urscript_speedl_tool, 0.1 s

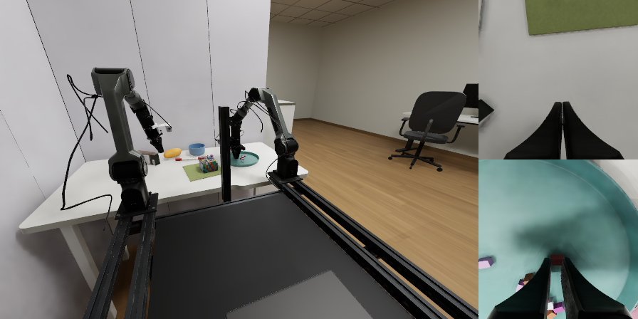R -19 425 1045, 2 100 -3, -61 4 79, 10. L -392 308 841, 24 97 9, 42 -2 -91, 0. Camera 442, 0 39 92, 100 0 0

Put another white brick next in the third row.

speedl(in_tool([0.004, -0.010, -0.004, 0.10, 0.03, 0.12]), a=5) # right
rq_move(235) # right
speedl(in_tool([0.000, 0.000, 0.000, 0.00, 0.00, 0.00]), a=5) # left
rq_move(255) # left
